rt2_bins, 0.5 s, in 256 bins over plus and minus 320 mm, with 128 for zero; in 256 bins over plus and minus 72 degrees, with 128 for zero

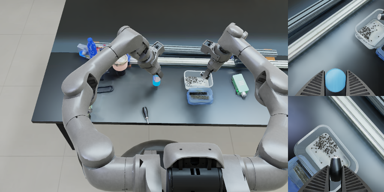R 643 -219 75, 12 13 -98, 75 -66 0, 25. L 626 40 111, 30 -28 -91, -69 -72 0, 44. Camera -184 108 1161, 54 0 -84, 0 -100 0

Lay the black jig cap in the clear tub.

0 130 129 114 128 128 127 255 132 93 117 128 128 119 255
